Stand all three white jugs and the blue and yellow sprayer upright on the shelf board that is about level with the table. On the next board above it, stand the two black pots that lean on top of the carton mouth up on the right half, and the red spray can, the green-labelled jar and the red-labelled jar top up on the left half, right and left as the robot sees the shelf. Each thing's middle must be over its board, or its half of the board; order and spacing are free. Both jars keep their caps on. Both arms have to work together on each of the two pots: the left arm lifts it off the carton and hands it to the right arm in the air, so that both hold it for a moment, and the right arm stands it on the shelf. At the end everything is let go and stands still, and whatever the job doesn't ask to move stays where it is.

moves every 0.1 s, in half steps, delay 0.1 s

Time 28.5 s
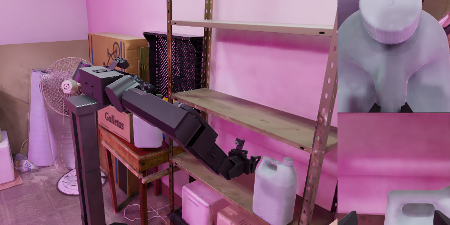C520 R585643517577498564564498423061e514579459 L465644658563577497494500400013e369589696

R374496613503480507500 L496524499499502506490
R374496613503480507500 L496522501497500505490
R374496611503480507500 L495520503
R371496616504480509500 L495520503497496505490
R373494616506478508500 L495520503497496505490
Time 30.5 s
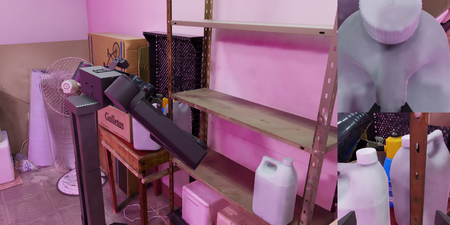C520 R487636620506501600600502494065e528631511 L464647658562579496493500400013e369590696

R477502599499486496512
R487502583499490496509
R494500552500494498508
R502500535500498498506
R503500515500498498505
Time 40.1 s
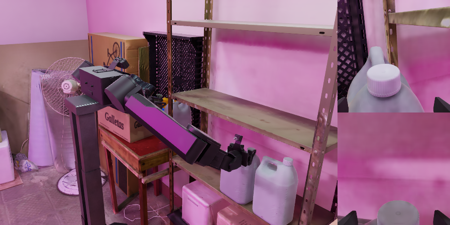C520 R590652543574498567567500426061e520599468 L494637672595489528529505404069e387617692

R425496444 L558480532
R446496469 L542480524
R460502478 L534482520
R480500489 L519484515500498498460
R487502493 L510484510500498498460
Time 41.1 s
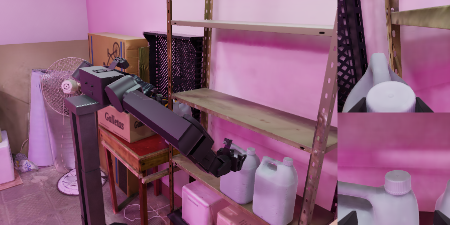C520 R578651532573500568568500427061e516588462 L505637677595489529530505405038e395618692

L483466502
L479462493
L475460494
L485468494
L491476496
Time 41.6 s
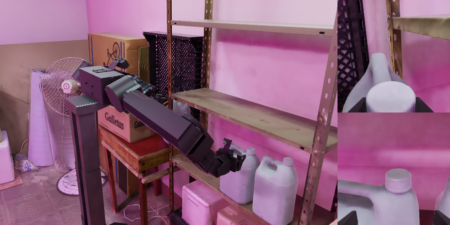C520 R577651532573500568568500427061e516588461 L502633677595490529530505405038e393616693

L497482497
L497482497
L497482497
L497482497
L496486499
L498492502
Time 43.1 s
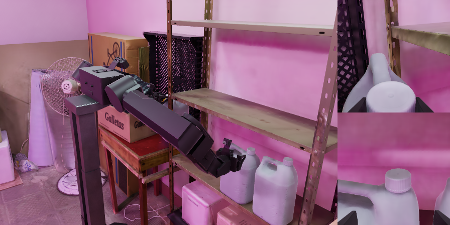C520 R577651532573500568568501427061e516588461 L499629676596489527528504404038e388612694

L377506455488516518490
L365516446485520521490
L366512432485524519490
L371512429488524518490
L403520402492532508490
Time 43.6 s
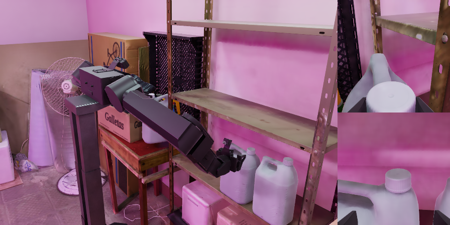C520 R577651532573500568568501427061e516588461 L471625666599500512512500401038e364596693

L434524384498540502490
L468526363500546492490
L479526358503546488490
L519534363497536495490
L548532371496528499490
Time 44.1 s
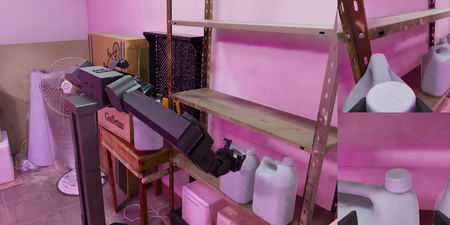C520 R577651532573500568568501427061e516588461 L461627638597494477478508403038e362596692

L580524383494516501490
L599526402494506507490
L613520411497500503490
L621524421500494502490
L625536430499484504490e647616421
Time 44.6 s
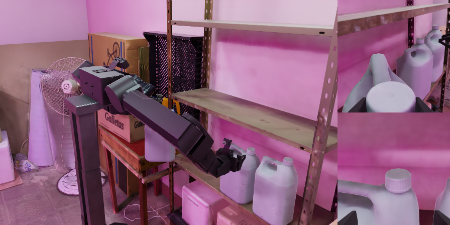C520 R577651532573500568568501427061e516588461 L482631614596496471471505404038e391625687

L627540437499474504490e644606402
L630544444497468503490
L628552441497468505490
L621554454498472508490
L616552469500474508490
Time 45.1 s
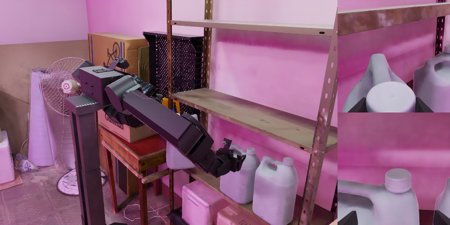C520 R577651532573500568568501427061e516588461 L513635602600496494494504400038e425645666

L610546494503478505490
L606540504503482503490
L603536517501484504490
L602528519502484502490
L579528514502488502490
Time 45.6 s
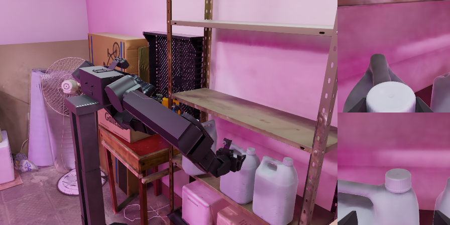C520 R577651532573500568568501427061e516588461 L537642602600497510510504401038e441648651

L556532507501492504490
L526534502501496504490
L513530499
L504520493500500502528
L500518490499500504528
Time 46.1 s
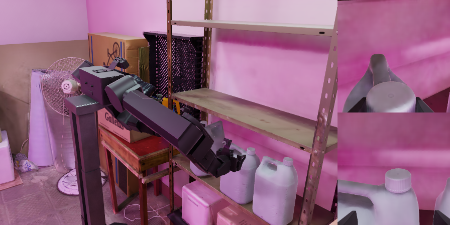C520 R577651532573500568568501427061e516588461 L547646605599497514514505401038e445647647

L501516488499500504526
L499516487499500504507
L499518485
L501518486
L500516490
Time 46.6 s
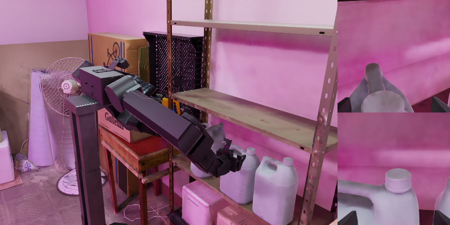C520 R577651532573500568568501427061e516588461 L547646604599496514514505401065e446647646

L499514496
L497514497
L497510497
L497508497
hold
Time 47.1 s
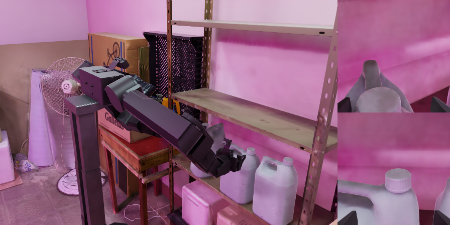C520 R577651532573500568568501427061e516588461 L547647604599498514514505401065e446648646

hold
hold
L484500496498502502500
L466496494497504503500
L423490486495510505500
L390482487493512505500
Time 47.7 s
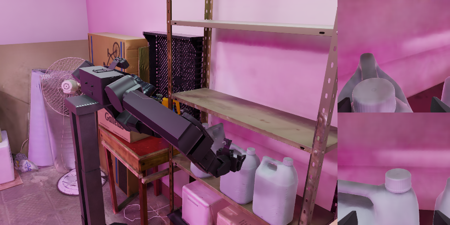C520 R577651532573500568568501427061e516588461 L544648602599501513513503401065e443648647

L366474504491516510500
L360462511493520515500
L369436542495520513500
L381428561498520518500
L395414583500518516500
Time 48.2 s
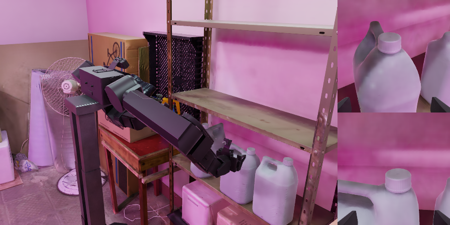C520 R577651532573500568568501427061e516588461 L514646607598519501501499400065e426646664

L402404588501516515500
L413402601499506514500
L428396609499498512500
L445392617500490510500
L454394619500484510500
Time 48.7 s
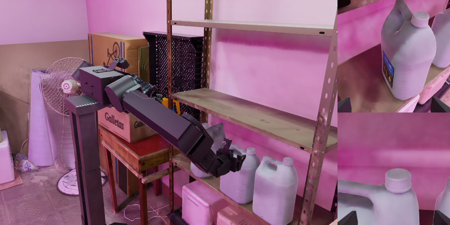C520 R577651532573500568568501427061e516588461 L492633629590542494495495400065e404624688

L460392622500482508500
L458396622502482509500
L456398629505480507500
L454408629502482511500
L455416642502482511500
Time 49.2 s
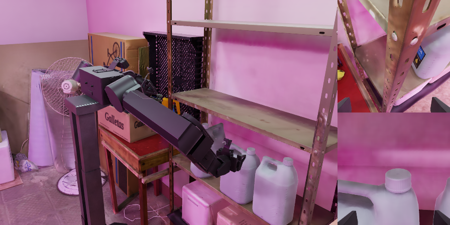C520 R577651532573500568568501427061e516588461 L481615655582558500507490401065e381601696

L451424649501484513500
L444434653501486513495
L440438653499488512495
L434448653495490513492
L434450653493492511500
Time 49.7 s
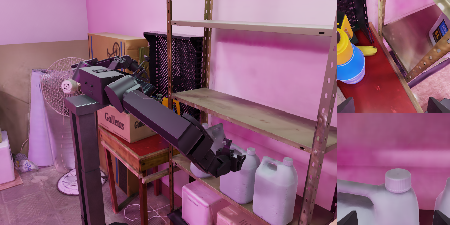C520 R577651532573500568568501427061e516588461 L467604684571571499510488401059e358585692

L435456647495492511495
L440456636496492509500
L454460602495494503500
L464462584496494499500
L476470550
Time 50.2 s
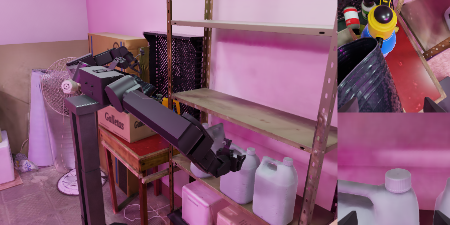C520 R577651532573500568568501427061e516588461 L454600711561579493511484402053e352581689

L488470532501496496500
L493476511
L499476506
L502478502
L502478502
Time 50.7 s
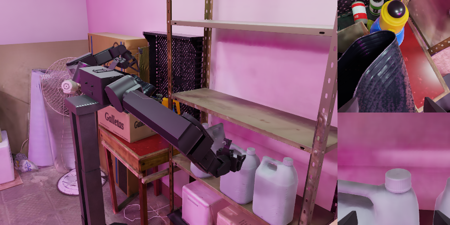C520 R577651532573500568568501427061e516588461 L451599716560580494513483402053e352581689

L502478500
L502478500
L502484500
L500492500
L500496500
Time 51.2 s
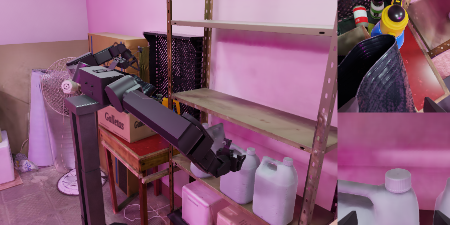C520 R577651532573500568568501427061e516588461 L451597717562579495512483402053e352581689

hold
hold
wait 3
L503506503495500505500
L506514508491502510500
L522534519479506522500
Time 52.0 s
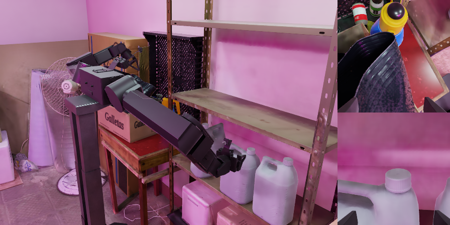C520 R577651532573500568568501427061e516588461 L451597717560580493512482402053e354580690

L529552527468508534500
L539560536463506535500e595428532
L523564544470504542500
L509564543473502539500e600386513
L501568541477500540500e607398508
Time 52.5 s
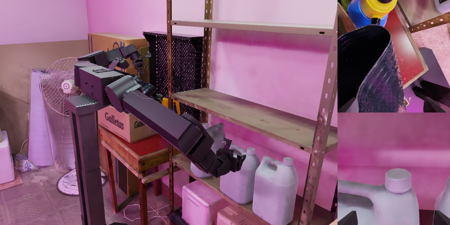C520 R577651532573500568568501427061e516588461 L458605719541586469508463408053e370574696

L497572522485500531500e577432505
L483574511495496523500e537468500
L472560504501494513500
L478542491
L480534489497500505460
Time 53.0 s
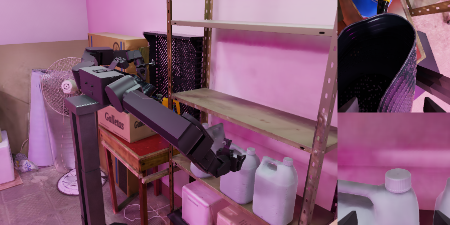C520 R577651532573500568568501427061e516588461 L459615722530588462513457411053e381563697

L486530489496502507460
L490526491497502505462
L490526491499502506482
L489526493499500506500
L490526491497502505500
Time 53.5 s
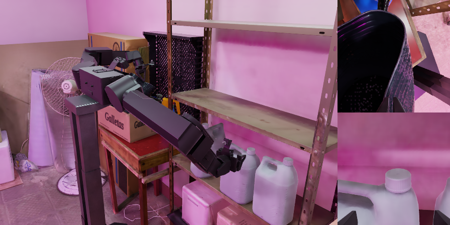C520 R577651532573500568568501427061e516588461 L458616721530587462513457411003e379563697

L487526493497502505500
L485510493499500504498
L484498490502500502498
L478464487505502497498
L475434484508502492498
L478422487511502488498
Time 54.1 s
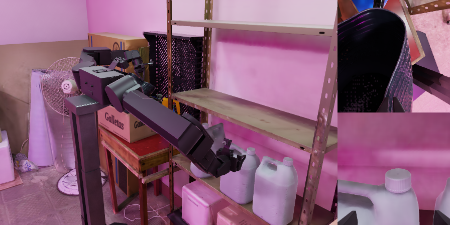C520 R577651532573500568568501427061e516588461 L456613719530588463513457410003e376563696

L488416491510500484498
L498436491509502488498
L497454493507502489498
L496474499503500495498
L498480502e493488494
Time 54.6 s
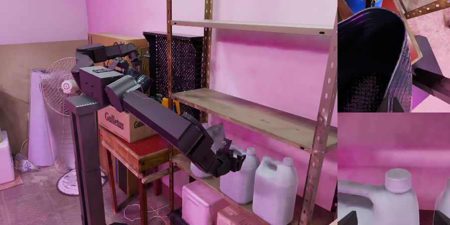C520 R577651532573500568568501427062e516588461 L453602717535587466510461408003e369561693

L502482502e497488495
L502486502
L502490500
L504490501
L504490501
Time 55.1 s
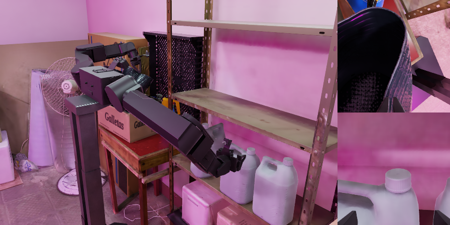C520 R577651532573500568568501427062e516588461 L452601718536588468510462408003e368560693

L502492500
L500496500
hold
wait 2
R492500506497498497500 L503490486501504494498
R485500511495496495500 L507480471501510488498
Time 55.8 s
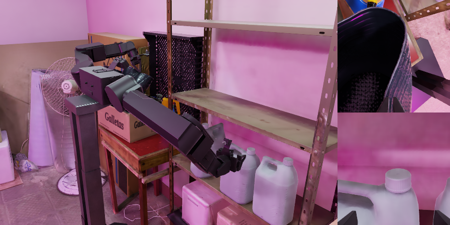C520 R577651532574500568568500426062e516588461 L453600718537587468510462408003e367560693

R457500537487488487500 L508460436502522474498
R434502555480482479500 L510448412502528464498
R404502580475472476500 L514450384502538457498
R389502591470466471500 L520466369501546459498
R378502601471464473500 L520498359501550467498
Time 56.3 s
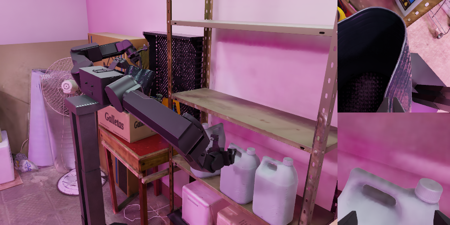C520 R565650541564501577573470439062e516589462 L457590699552575459478465409003e361561691

R380498602470466471500 L520522359500552471498
R383494600470466469500 L514554368501552480498
R388484604473466467500 L514564378502550484498
R395482601472466463500 L509590399503548488498
R397478601473464459500 L501616416504548493498
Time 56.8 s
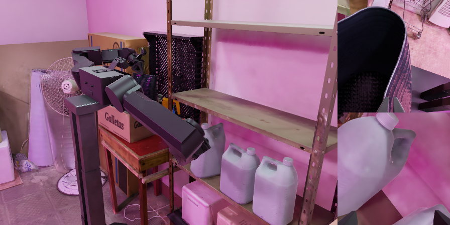C520 R537652563541515590570431480062e518594465 L461596669549562439435479427003e364564693

R413474593472462451500 L491638442502540500498
R429468586474460445500 L490636455504536501498
R446466576477462441500 L492624461504532499498
R449462572477462439500 L497616467502530498498
R447464572477462441500 L499590477500522498498
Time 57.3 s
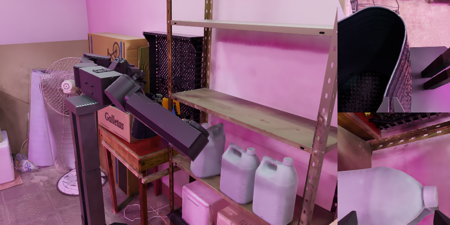C520 R519651582521531593528407525062e524599472 L459627655528565429412487454003e377573698

R444458575477460439500 L502572482500514500498
R439458578477458439500 L502542492500508500498
R435454579479456440500 L501528496
R429440586480452442500 L504516501
R426430590480446444500 L503514503
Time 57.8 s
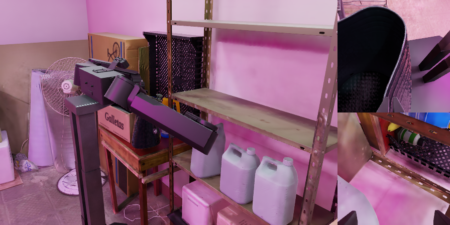C520 R507647597512551585467421551062e534599491 L458638651521565427408488463003e383580699

R424408599485438447496 L504510501
R429406596485436447500 L502510502
R437406594485438447495 L502510500
R440410591485438447505 L503510503
R456422586485446449504 L502508500
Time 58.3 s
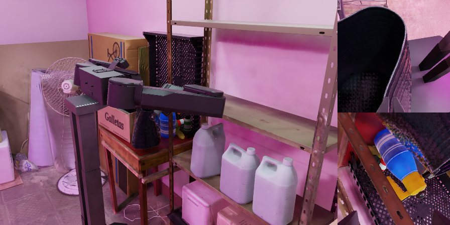C520 R488629618492566575416456530059e543580531 L458639651521565427408488463003e383581699

R471432582486456454500 L502506502
R478442571489466460505
R484450562492472465500e435380567
R491462549495480476500
R501470539498488481500
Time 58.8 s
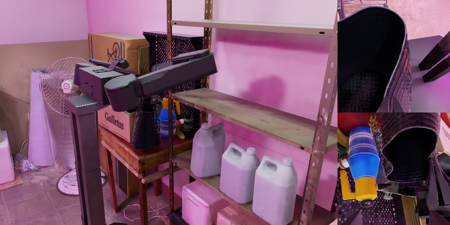C520 R478616632488578562401487498054e533547555 L459640652521565427408488463003e384581699

R504480526501496488500
R504486517500498492500
R501490513
R505490513
R506490512503500495500
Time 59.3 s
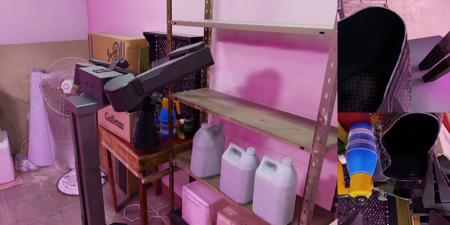C520 R477614635489579560401492494054e529541558 L459640652521565427408488463003e384581699

R504490511503500495500
R504490509
R502492509
R505492507
R503496505
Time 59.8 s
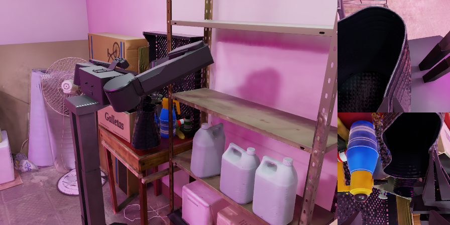C520 R478613636491579560400493493054e528540558 L459640652521565427408488463003e384581699

hold
hold
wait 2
R500512510502498498506
R499524520503496497500
R495554540505492497505
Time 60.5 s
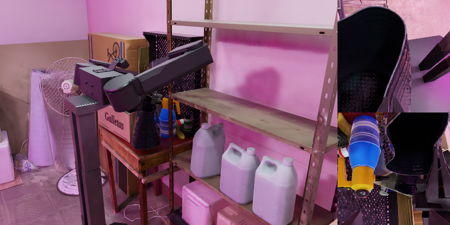C520 R478613638492578562400496492053e527541560 L459640652521565427408488463003e384581699

R493576556507490495500
R494602562503490497504
R495602567505488497500
R500594562505492497500
R506592555505496497500e487566557
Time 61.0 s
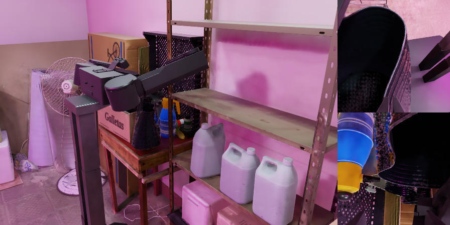C520 R477629653490572569402505480047e524550575 L459640652521565427408488463003e384581699

R500582535
R500576518
R499556506
R497546503
R494526501497500503490e511542498
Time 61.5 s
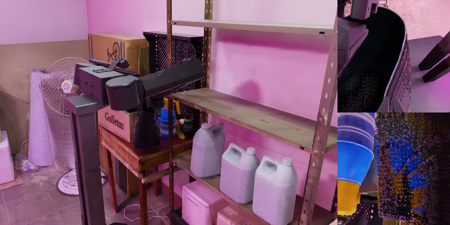C520 R478644661490571570402507479047e522561583 L459640652521565427408488463003e384581699

R493518496e513534495
R491510496498502508460
R501506496499502504462
R503504497499502504475
R503506495499502504491
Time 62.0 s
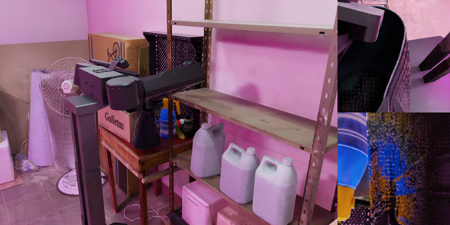C520 R476646661489571569403507477009e523565584 L459640652521565427408488462003e384581699

R503506495500502502492
R503506495500502502492
R501504496
R501504496
R501504496
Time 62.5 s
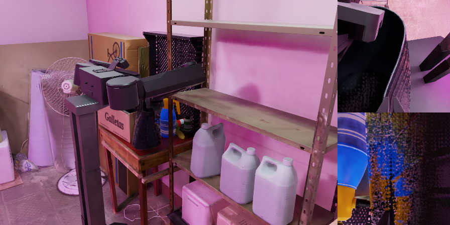C520 R476646661489571570403506478009e523566583 L459640652521565427408488462003e384581699

R501504496
R503504497
R503504497
R503504497
R503504497
R503504497 L498500500500502500538
R503504497 L498500500500502500538
L502500500500500500529
R489496502 L504500501500498500509
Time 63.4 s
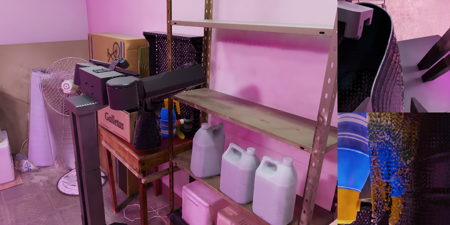C520 R478647660490571570402506480008e524566583 L458640651519565427407487464035e384581699

R487496503
R489496502
R491496502
R491496502 L497482503
R493496503 L494464509
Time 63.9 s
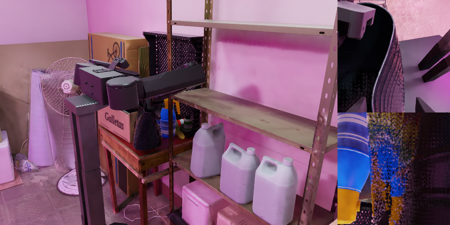C520 R478647660490571570402506480008e524567583 L458640652520565427408487464040e383581699

R498496502 L489426522
R498496502e510518492 L484398533505496497500
R501490486502504502493e519522480 L481410549511478496500
R503486470505512507493 L477430548511468496500
R515476424504522509493 L465440547511458498500
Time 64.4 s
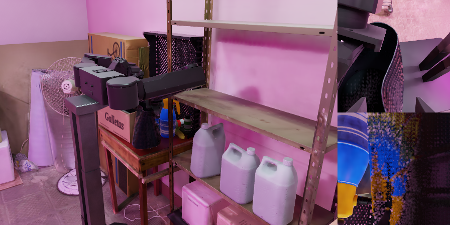C520 R477645660491570571402506481008e526568581 L456623658526567430411488455040e375572697

R512458396508528512493 L464436549515450499500
R511446373507524514493 L460432548515446497500
R513440370507518514493 L461434544515446497500
R536428379504510509493 L462432542515448495500
R553426387501504506493e534422354 L466428541516448493500
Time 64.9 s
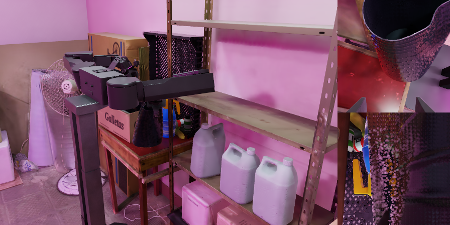C520 R484633636502565576400499504008e536568562 L449610674552575459444493417040e350569687

R573414396502506498493e515390337 L464428549516448493500
R585402405504506493493 L463434555515448495500
R578412401499508496493 L461444573513446499500
R580412403501514496493 L458450587513446499500
R575400413503516495493 L455464607510444500508
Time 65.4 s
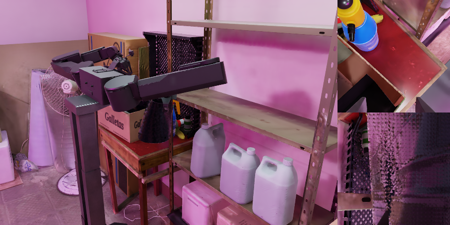C520 R499614611503565576400496507008e537550521 L440597692561579497492503400040e336573678

R573396414503518497493e431464318 L450472620506442501508
R569388422505522497493e421478334 L447478633506438501509
R577382425505526495493 L446478635506438501505
R573380431505526497493 L447480632503440503507
R577368433509530496493 L449480632503442503505
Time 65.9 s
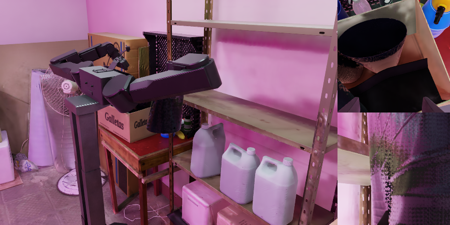C520 R512591590512567573402497519008e522544482 L427594723548582531543510410051e334574677

R574364435509530496493 L461482616503450503506
R573366433509528496493 L466486603503456503500
R583376425509530498493 L474492576502468502500
R593386417509534498493 L481498555500478502500
R613418411509540498493 L488502532500486502500
